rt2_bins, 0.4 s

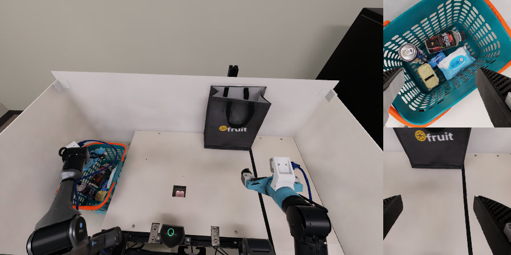R 205 -286 334, 76 1 -65, 1 -100 0, 94. L 280 454 172, 30 35 -89, 80 -60 3, 94. Camera -66 -39 886, 65 3 -76, 5 -100 1

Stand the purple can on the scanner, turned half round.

0 128 128 128 128 128 128 0 119 154 93 121 138 174 0
